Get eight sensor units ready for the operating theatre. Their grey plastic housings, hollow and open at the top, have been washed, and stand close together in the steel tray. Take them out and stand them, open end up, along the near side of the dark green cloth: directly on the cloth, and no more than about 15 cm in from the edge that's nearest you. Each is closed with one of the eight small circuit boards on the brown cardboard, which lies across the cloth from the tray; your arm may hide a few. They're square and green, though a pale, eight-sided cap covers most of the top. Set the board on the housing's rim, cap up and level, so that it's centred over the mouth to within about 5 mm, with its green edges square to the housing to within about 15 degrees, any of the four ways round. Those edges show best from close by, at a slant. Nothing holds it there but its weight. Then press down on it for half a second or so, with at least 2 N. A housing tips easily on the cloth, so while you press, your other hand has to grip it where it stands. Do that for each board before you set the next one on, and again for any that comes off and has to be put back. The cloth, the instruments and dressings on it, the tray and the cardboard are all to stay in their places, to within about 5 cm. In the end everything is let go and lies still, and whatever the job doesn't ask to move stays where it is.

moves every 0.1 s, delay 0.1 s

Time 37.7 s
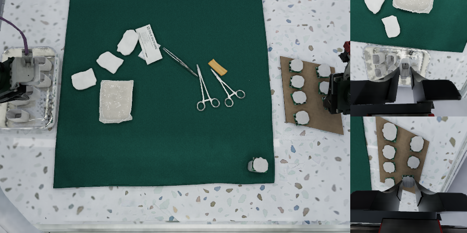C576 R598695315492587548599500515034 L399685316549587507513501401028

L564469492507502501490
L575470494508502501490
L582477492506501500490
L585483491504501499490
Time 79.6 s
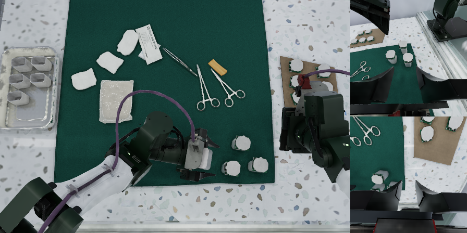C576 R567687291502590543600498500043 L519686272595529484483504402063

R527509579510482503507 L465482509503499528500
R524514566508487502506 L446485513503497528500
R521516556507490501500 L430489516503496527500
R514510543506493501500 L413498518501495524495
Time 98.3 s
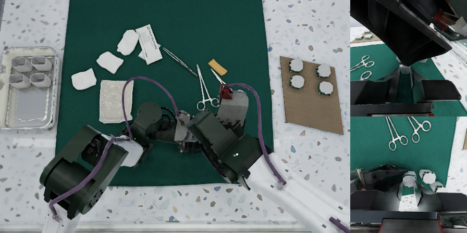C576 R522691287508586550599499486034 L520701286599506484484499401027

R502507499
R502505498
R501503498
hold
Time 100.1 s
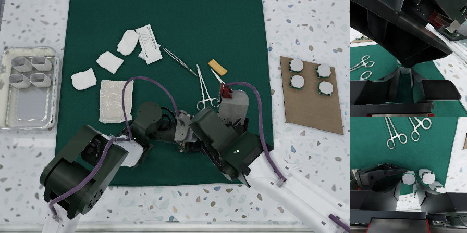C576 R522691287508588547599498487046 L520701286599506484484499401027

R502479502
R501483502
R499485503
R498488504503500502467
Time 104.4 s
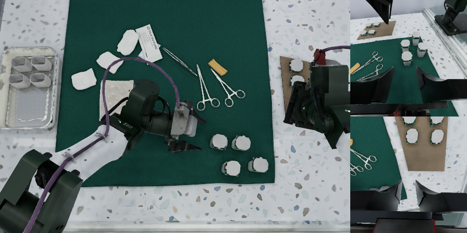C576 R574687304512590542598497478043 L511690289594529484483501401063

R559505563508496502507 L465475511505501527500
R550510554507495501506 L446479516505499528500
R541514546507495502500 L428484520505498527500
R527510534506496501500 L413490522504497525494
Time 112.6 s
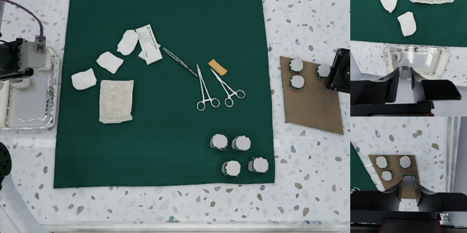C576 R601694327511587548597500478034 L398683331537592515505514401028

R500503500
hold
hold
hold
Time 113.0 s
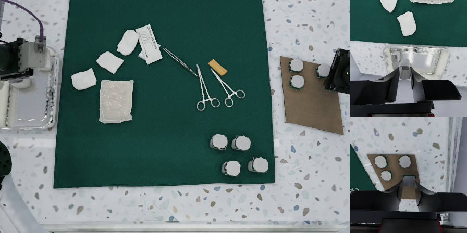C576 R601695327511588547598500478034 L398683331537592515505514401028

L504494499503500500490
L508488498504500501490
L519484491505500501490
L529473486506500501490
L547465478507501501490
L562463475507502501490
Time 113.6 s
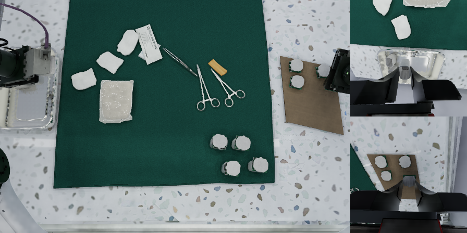C576 R601695327511588547598500478034 L402684326539591512505512401028

L573472469504502501490
L576481466501501500490
L574489464499500500490
L572494463498499500490
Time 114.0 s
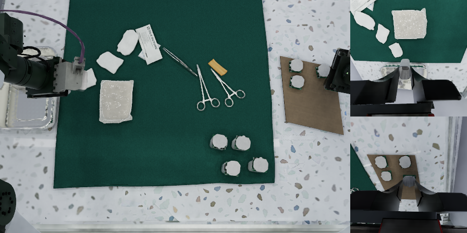C576 R601695327511587547598500478034 L425678316540591510498512401028

L571497463499498501490
L571499463499498501490
L571502464500498502490
L570505465499497502490
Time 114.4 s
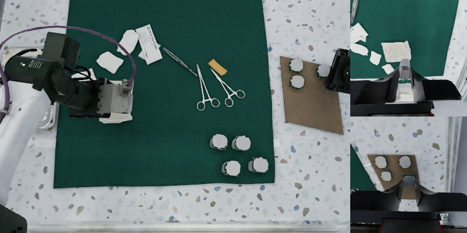C576 R601695327511587547598500478034 L450679303542591502492506401028

L569507465500497502490
L569508465500497502490
L569506465501497502490
L570505466501496501490
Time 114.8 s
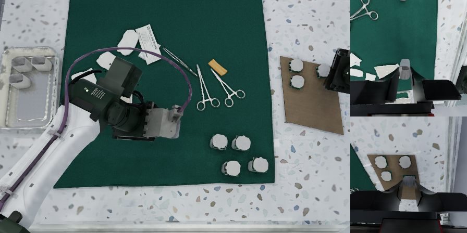C576 R601695327511587547598500478034 L474683290540591495486501401028

L570507467501496501490
L571511467500497502490
L569516472501497502490
L568515478503497500490
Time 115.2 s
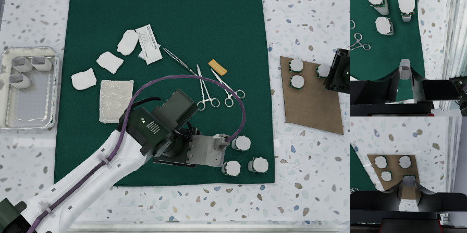C576 R601695327511587547598500478034 L497686275539592490481497402028

L556518487505496499490
L546521494506495498490
L532523502506495498490
L523523506506495498490
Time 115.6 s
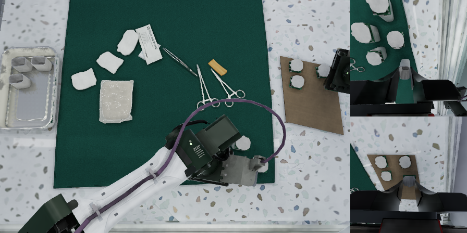C576 R601695327511587547598500478034 L512694267537592487479495402028

L514519508506496498490
L508517506505497499490
L504512504505498500490
L501509502504498501490
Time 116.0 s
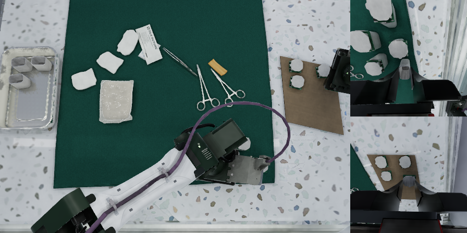C576 R601695327511587547598500478034 L516699268539592489481497402028

L501507502504498501490
L500505501504498501490
L500505501503498501490
L499506501503498501490
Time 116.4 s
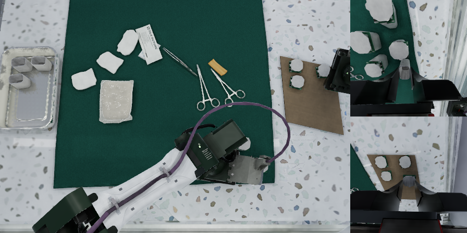C576 R601695327511587547598500478034 L517700268539592490481497402028

L499504501503498501527
L500502502502499500527
L501499502502499500523
L501498502
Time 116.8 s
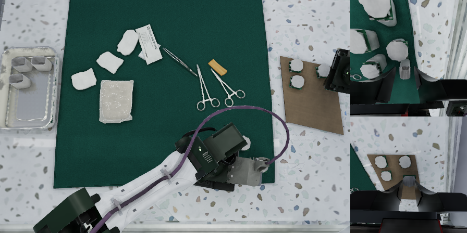C576 R601695327511587547598500478034 L516702268538592492482499402053

L501498501
L500498500
L500498500
L504493499499501494500
L508488499499502489500
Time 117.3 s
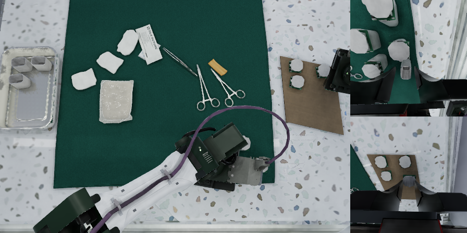C576 R601695327511587547598500478034 L517702269538592494483500401053

R495491495502501500490 L509483498498502481500
R490483491503501500490 L512474498497503474500
R480472480504501499490 L514466501497504464500
R473458475507502499490 L516464506496504458500
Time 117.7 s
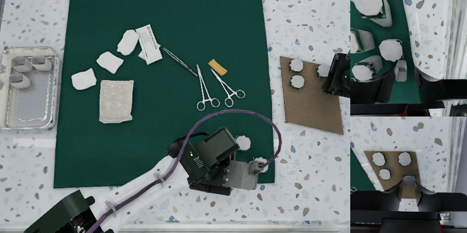C576 R600696324511588545598500478034 L516703266547588490482498402053

R460451465507502498490 L512470507495504454500
R452452457506502499490 L511475506495505452500
R447463447503503499490 L509477505496505453500
R445474441500504500490 L510474506498504454500
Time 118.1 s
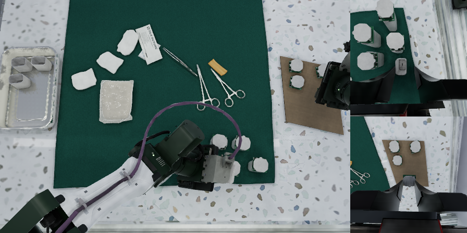C576 R587684314510585552598500480034 L513702266573567486484497401053

R445485437498505500490 L511469508500504456500
R446492437497506500490 L511470509501504459500
R447498437497506500490 L508477508501504465500
R448502437497507499490 L504485504500504470500
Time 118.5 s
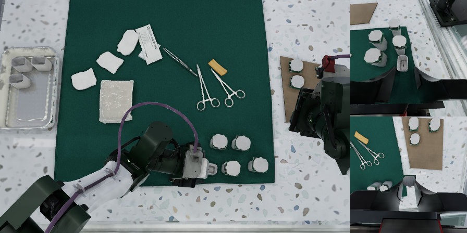C576 R567678296507584553599501484034 L513701267592537486485499401053

R450503439497508498490 L502488502500504475500
R452504442497508498490 L501487502501503478500
R456503446497509498490 L500487503501503481500
R458502448498509498490 L498489502501502485500
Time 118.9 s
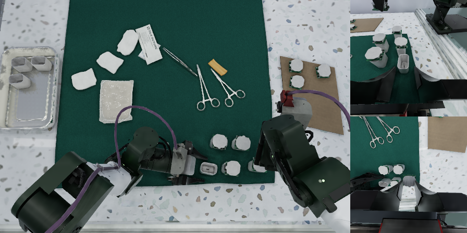C576 R546679278504586551599502489034 L513702268597518485485498401053

R453506456499509497490 L498492502501502489500
R446510465500508497490 L497495501501501492500
R448514483501507497490 L497495501501501494500
R453514497503507499490 L497497501501501496500
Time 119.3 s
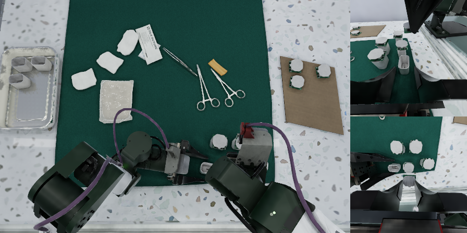C576 R527683262504589546600500492034 L514701268598509485485498401053

R468508506504507500490 L496497501
R476502510505506500490 L496498502
R485496509506504501490 L496500502
R491493508506503500490 L496500502
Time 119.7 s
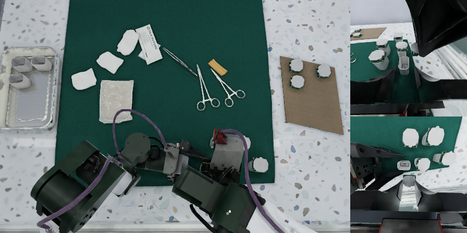C576 R517689260506589544599499489034 L514700268599507485485499401053

R497493507505503500490 L497501501
R499493507505503499490 L498501500
R499493507504502499490
R499493507504502498490
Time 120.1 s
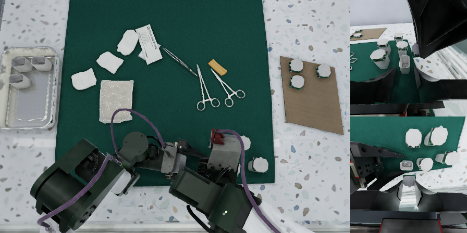C576 R516689261506589545599500488034 L513700268599506484484500401053

R499494506504502498490
R501496503502501498490
R504499500
R505501498
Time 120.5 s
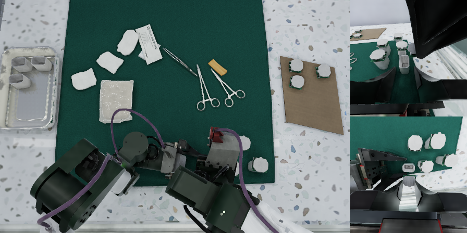C576 R515687263506587549599501486034 L513700268598506484484500401053

R503501499
hold
hold
hold
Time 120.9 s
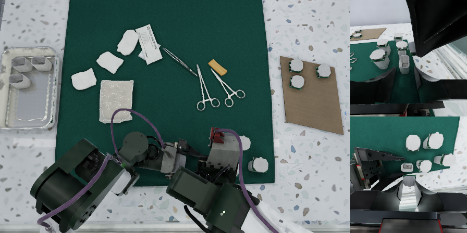C576 R516687262508587548599499486034 L513700268598506484484500401053

hold
R498503507 L500501500499500501462
R496506515501499501490 L500501500499500501462
R494511523 L500501500499500501472
R494513529501499502490 L500501500500500500488
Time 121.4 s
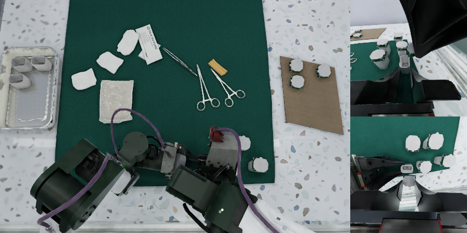C576 R516688264509587548599498486034 L513700268598506484484500401027

R495514523 L500501500500500500488
R495514514500499502490 L500501500499500500488
R493509506500498503490
R495506502500498503490
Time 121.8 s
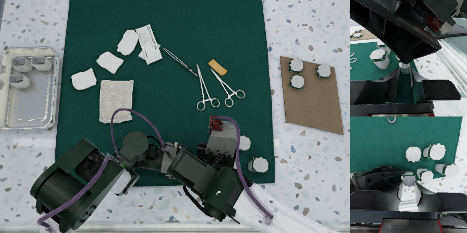C576 R516692270510587549599497484034 L513700268598506484484500401027

R497505500
R498505499
R499505498
R500505498
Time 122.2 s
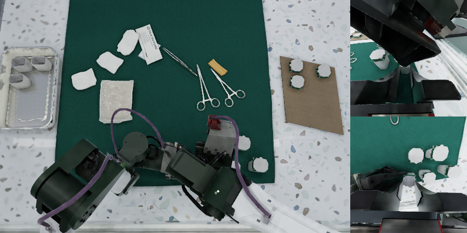C576 R515692271509586550599499484034 L513700268598506484484500401027

R501505497
R500503498
hold
hold
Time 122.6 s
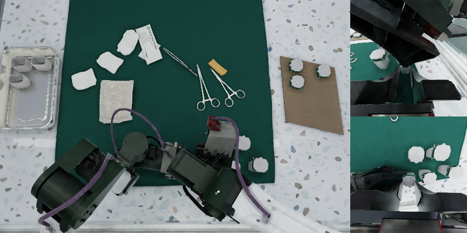C576 R515694270508587549599499486034 L513700268599506484484499401027

hold
hold
hold
R501499500500500500514
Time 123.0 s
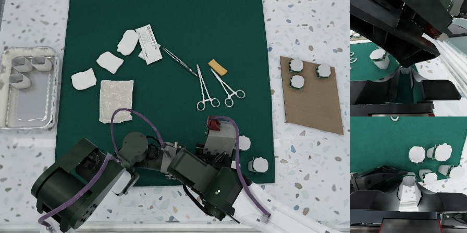C576 R515694270507587549599499486034 L513700268599506484484499401027

R501499500500500500513
R501499500500500500511
hold
hold
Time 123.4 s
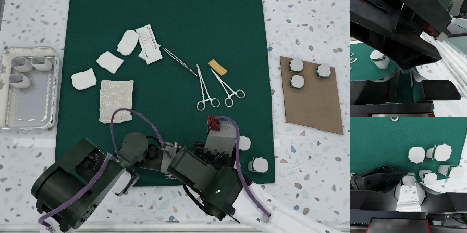C576 R515694270508587549599499486046 L513700268598506484484499401027

hold
R500487500
R500476500
R500471500
R498469502
R499478501
R501488500
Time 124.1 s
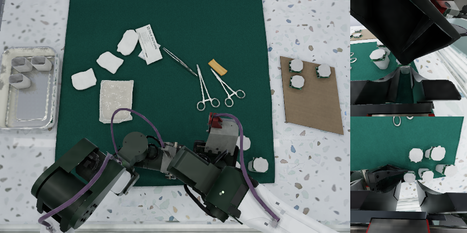C576 R515688271507587549599500486046 L513700268598506484484499401027

R501494500
R499495501
R497498502500500501467
R496501503501500501467
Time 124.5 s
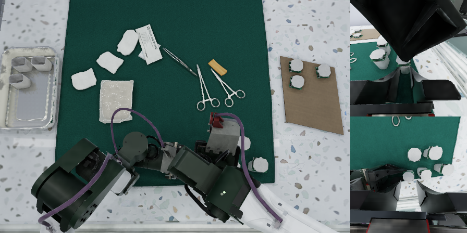C576 R516687270508587548599499486041 L513700268598506484484499401027

R496506503501500501476
R496510503
R497513502
R500517500
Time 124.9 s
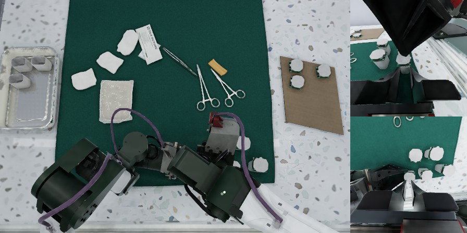C576 R515687271506587549599501486013 L513700268598506484484499401027

R501518500
R500517500
R500516500
R500516500499500498500
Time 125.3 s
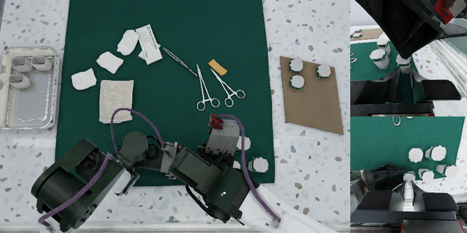C576 R515689270506587549599501486013 L513700268598506484484499401027

R501515499
R501513500
R501511499
R501510499
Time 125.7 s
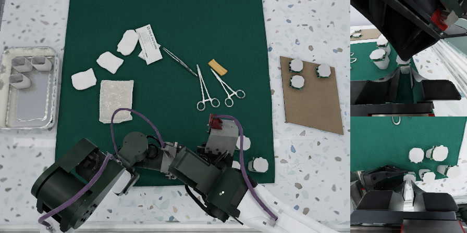C576 R515691271506587549599501486013 L513700268598506484484499401027

R502510499
R502510499
R502509499
R501507499
R501507499
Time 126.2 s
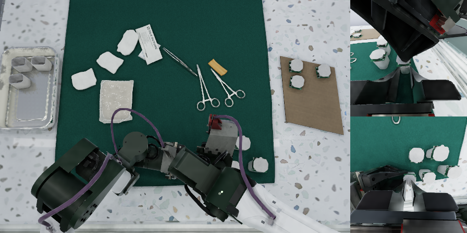C576 R515692271506587549599501486013 L513700268598506484484499401027

R501506499
R501506499
R501506499
R501506499
R501506499
R501506499
R501497499
R501488499500500499500
R503473499500500500500 L500500500500500501537
R506459498501500501500 L500500500500500501537
R521450495502498502500 L499492502503500500531
R537445492503497503500 L499480504508500498500
